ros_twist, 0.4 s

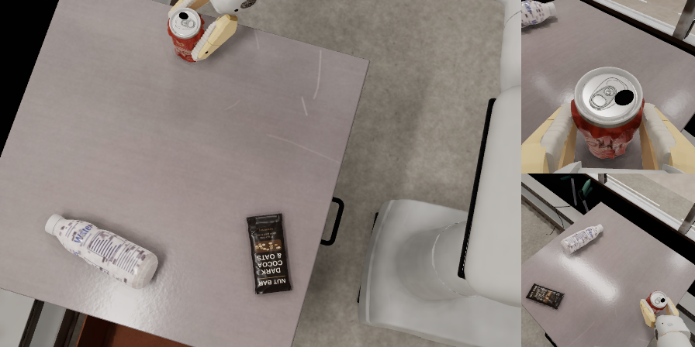R 635 -233 68, 59 57 -57, 70 -72 0, 65. Camera 410 144 1067, 4 -17 -99, -97 -23 0

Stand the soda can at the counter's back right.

twist: {linear: {x: -0.002, y: 0.000, z: 0.036}, angular: {x: -0.01, y: 0.00, z: 0.00}}
gripper: {position: 0.056}
